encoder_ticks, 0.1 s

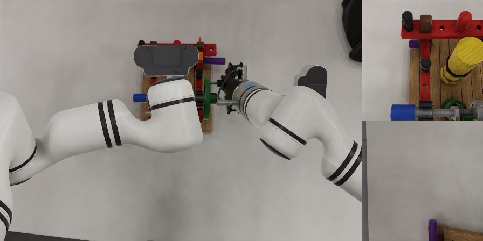R joints 50 106 -125 -84 31 69 146, 444 -42 114, 48 22 -85, -86 -8 -50, 13. L joints -67 -109 131 74 135 85 103, 376 47 94, 26 3 -97, 9 -100 0, 0. Camera 105 10 1018, 27 3 -96, 10 -99 0
2614,3252,630,1089,2398,2829,3710,13,1288,803,3534,2890,3588,3020,3216,0

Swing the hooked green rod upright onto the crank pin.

2614,3252,630,1090,2398,2829,3710,0,1274,812,3521,2875,3575,3022,3232,0
